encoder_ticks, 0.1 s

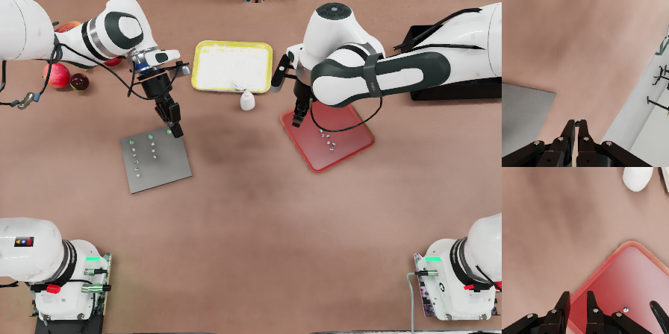R joints -4 22 48 -119 -7 132 -22, 386 -107 147, -17 11 -98, 93 -32 -20, 22. L joints 1 25 -24 -115 -25 99 34, 349 236 147, -72 -32 -62, -38 -56 73, 8. Camera -93 15 1045, 35 1 -94, 0 -100 -1
2007,2303,2597,693,1966,3546,1797,22,2063,2337,1772,741,1762,3174,2440,8

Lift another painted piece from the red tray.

2136,2411,2460,854,1855,3274,1983,22,1974,2245,1801,624,1964,3275,2274,0
